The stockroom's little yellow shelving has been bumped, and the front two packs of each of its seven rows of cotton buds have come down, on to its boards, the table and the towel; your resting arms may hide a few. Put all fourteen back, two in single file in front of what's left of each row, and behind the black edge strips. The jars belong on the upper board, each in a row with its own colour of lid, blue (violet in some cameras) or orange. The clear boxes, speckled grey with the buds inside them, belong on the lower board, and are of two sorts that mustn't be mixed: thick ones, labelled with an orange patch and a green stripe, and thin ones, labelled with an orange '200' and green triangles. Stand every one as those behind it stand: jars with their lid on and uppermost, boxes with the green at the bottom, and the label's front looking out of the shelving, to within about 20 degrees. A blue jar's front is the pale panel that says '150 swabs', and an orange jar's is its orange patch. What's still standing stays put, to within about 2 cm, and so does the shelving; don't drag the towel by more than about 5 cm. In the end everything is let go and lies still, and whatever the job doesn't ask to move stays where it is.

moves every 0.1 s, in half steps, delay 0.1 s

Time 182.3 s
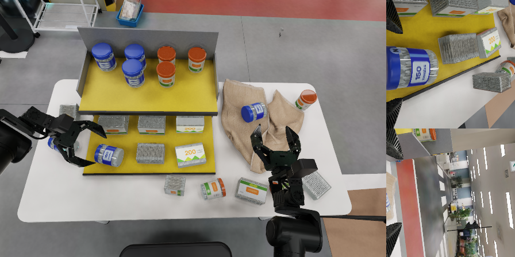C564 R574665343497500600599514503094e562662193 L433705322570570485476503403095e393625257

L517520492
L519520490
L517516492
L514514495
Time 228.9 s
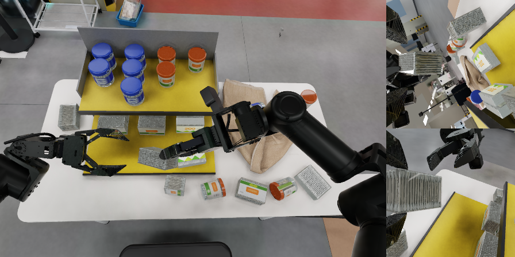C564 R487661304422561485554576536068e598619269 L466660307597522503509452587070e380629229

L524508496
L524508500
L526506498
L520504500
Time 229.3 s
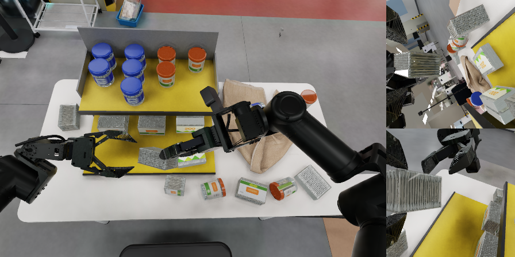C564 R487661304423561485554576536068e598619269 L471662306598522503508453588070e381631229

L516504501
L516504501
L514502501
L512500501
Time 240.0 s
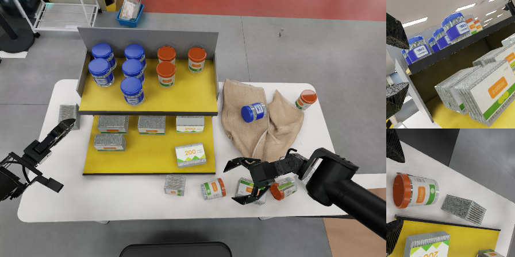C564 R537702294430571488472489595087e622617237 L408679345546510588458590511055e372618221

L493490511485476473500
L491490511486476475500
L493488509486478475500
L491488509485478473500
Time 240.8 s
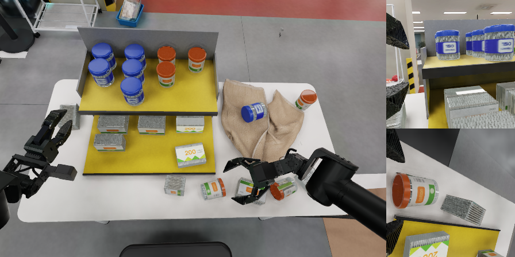C564 R536702294430571488472489595087e622617237 L403676349520519596495598482055e370613218

L488482505485480473500
L484482505485480473500
L484480505485480473500
L482482504485480471500
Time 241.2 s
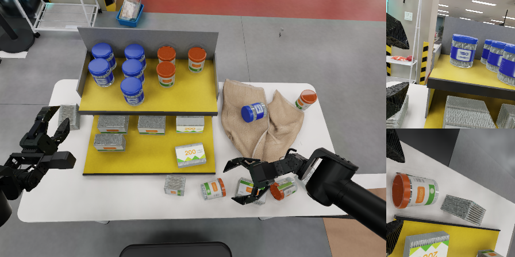C564 R536702294430571488472489595087e622617237 L399674349508528595522593470055e369609218

L482480502485480471500
L480480502485480471500
L480476502485480473500
L478474502487482473500
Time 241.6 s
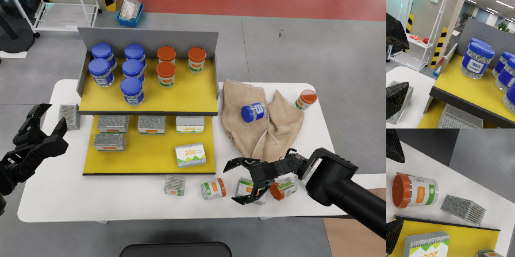C564 R536702294430571488472489595087e622617237 L395672349502538593543583465055e368604219

L480474502487482471500
L476478500487482471500
L478474500487482471500
L474476496487482469500
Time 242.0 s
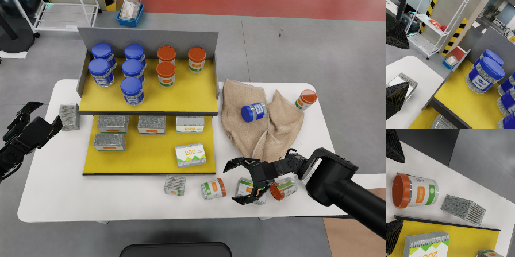C564 R536702294430571488472489595087e622617237 L391670347499548588565567464055e367597219

L472474497487482471500
L470478497487480471500
L472476497489480471500
L471476495489482471500e502452500
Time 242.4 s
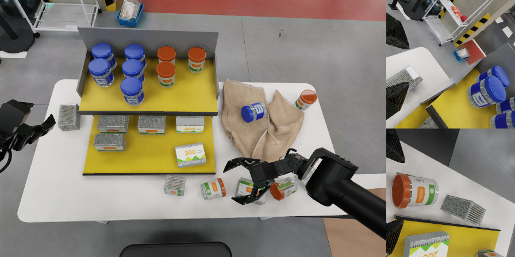C564 R536702294430571488472489595087e622617237 L387667345500557582583546468055e367590218

L471476493489482471500e502452500
L471484489487482471500
L475486488489484473500
L477486494494488482500
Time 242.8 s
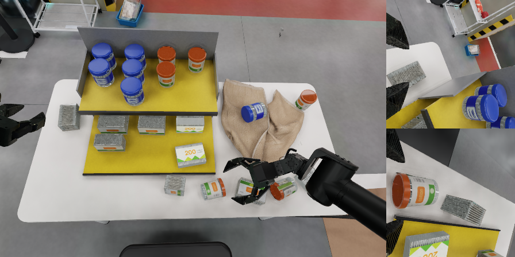C564 R536702294430571488472489595087e622617237 L383664343504564577594523476055e367583218

L482490496497490486500
L487492493495490484500
L485490493495490484500
L488490497497494490500
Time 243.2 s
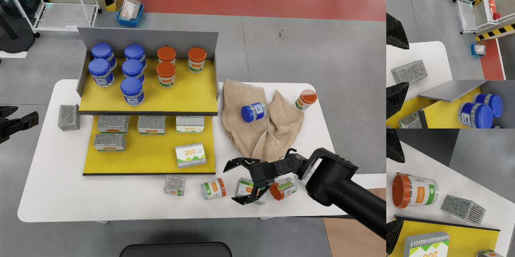C564 R536702294430571488472489595087e622617237 L380662341506567574598510483055e368579217

L486492497497494490500
L487492493495492486500
L487492495495492490500
L492494501
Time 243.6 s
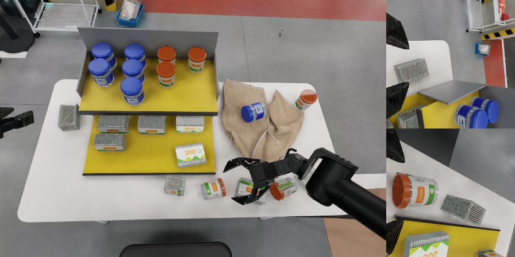C564 R536702294430571488472489595087e622617237 L379661340508569572599501488055e368578217

L496496504
L498496504
hold
hold
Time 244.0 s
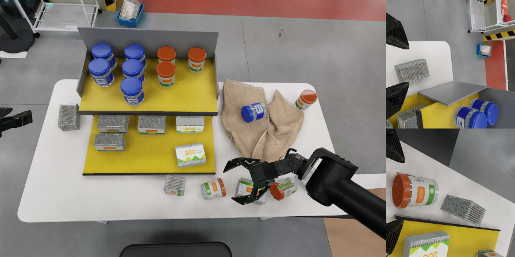C564 R536702294430571488472489595087e622617237 L378660340508569572599500489055e368578217

R496504500494500499500
R492506501488500497500
R486506503484502495500
R484510503481502494500
R478514500480502496500
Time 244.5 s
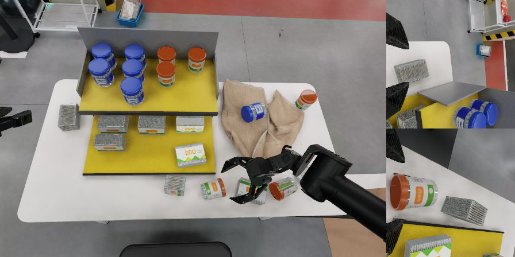C564 R535704293432571482472498596087e620619240 L378660340508569572599500489055e368578217

R474518498480502496500
R474522496488500497500
R474522496494500499500
R481522494
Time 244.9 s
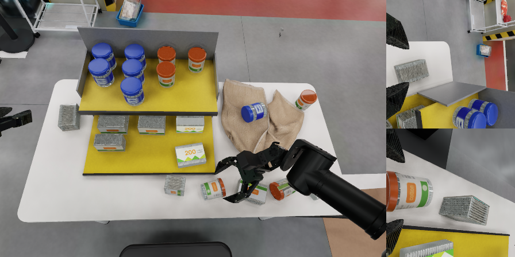C564 R529707292434570474473510596087e616624244 L378660340508569572599500489055e368578217

R486518495
R489516495
R491514495
R491514495
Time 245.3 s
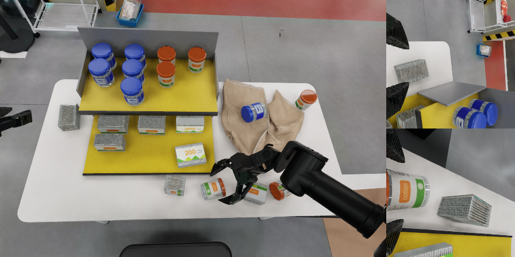C564 R526711291434570474473510596087e614626245 L378660340508569572599500489055e368578217

R493514495
R493514495
R496510496
R498506498498500498460
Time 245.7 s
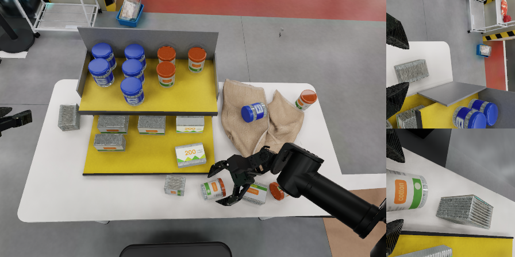C564 R524712291434570474473511596087e613628245 L378660340508569572599500489055e368578217

R502506498500500498460
R502504500500500500460
R502502500500500500460
R502500500500500500460
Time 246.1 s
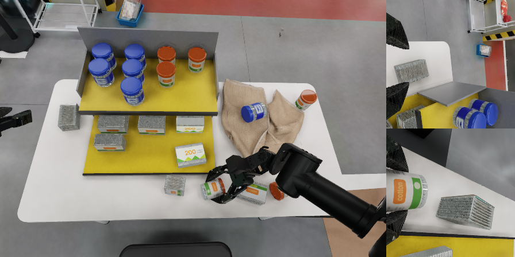C564 R524713291434571474473511596060e612628245 L378660340508569572599500489055e368578217

R502500500500500500460
R502500500500500500460
hold
R502478500
R502458500
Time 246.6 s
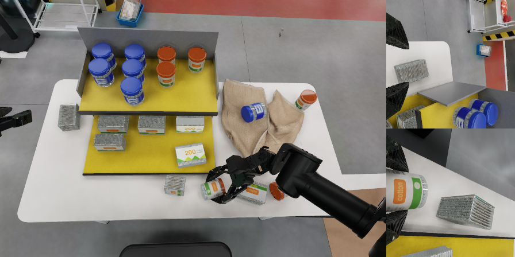C564 R524713290434571474473511596060e613627245 L378660340508569572599500489055e368578217

R500436520508496497490
R500426538514490497490
R498426564524482494490
R499436580531478489490
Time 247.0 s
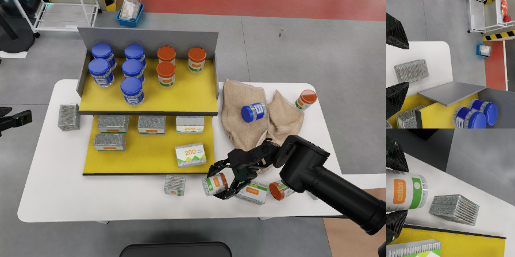C564 R525700296439575474467505594060e614623248 L378660340508569572599500489055e368578217

R494440585533478491490
R492444583533476491490
R493452579531478489490
R491454575529480489490
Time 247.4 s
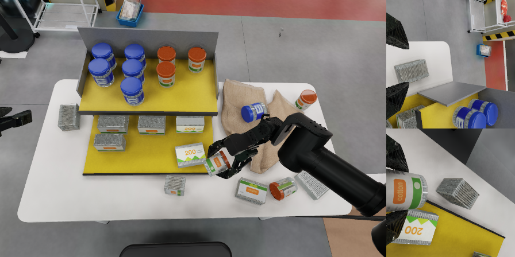C564 R525690312449585483452488587060e611620255 L378660340508569572599500489055e368578217

R493468551520486494490
R493470551520488494490e480502522
R496468561525484490490e476500526
R489468551522486494490
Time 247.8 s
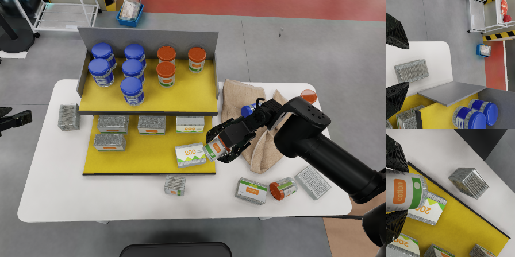C564 R525686321456589490443480579060e608619260 L378660340508569572599500489055e368578217

R491466551521486492490
R494464561525484488490
R490468549519488492490
R488470549519488492490
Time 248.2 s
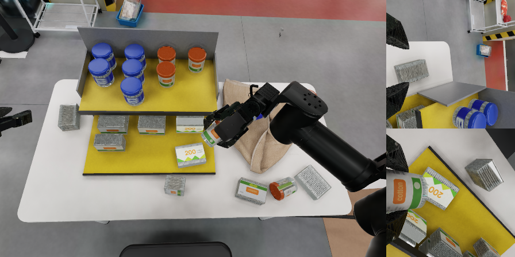C564 R524679332462593501433472569060e604617265 L378660340508569572599500489055e368578217

R491470559525484488490
R488470545519486490490
R488470547519488490490
R489470559525484486490
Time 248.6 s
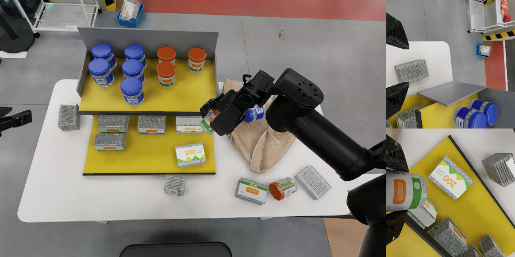C564 R523675341469594511425469558060e600615270 L378660340508569572599500489055e368578217

R488474545519488490490
R486476545519488490490
R487476559527484483490
R480476568530480481490
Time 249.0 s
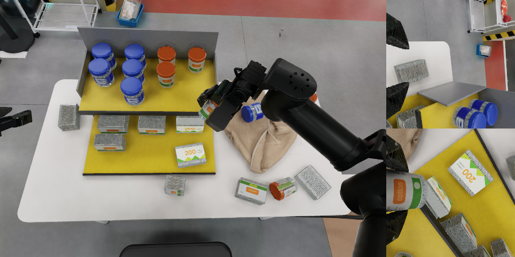C564 R521670353478594525416469543060e594611275 L378660340508569572599500489055e368578217

R478482564530480481490
R482490562528482479490
R482490562528482479490
R482492562528482479490e460496520
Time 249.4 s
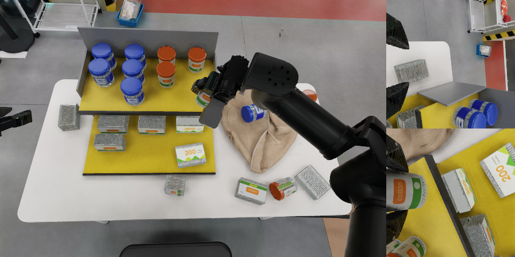C564 R518668366487590542407475525060e587608280 L378660340508569572599500489055e368578217

R481492560528482477490e461496518
R479496558526482480490
R483496554524484480490
R491498535517490486490
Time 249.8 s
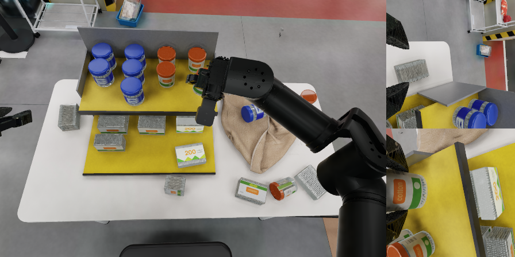C564 R516667379495581558401487510060e581607283 L378660340508569572599500489055e368578217

R488498527513490489490
R493498531513490489490
R490496527511492491490
R494498523509494493490
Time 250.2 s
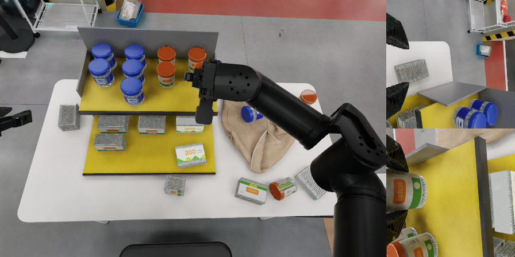C564 R515667384497577564400493503060e578606284 L378660340508569572599500489055e368578217

R495498513506496495490
R497498510506498495490
R495496514506496495490
R494496517506496495490
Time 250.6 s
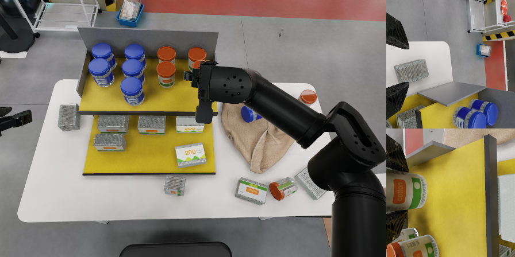C564 R514667386498574567400497500060e576606285 L378660340508569572599500489055e368578217

R496496518508496495490
R493498515508496495490
R497498508
R496496502
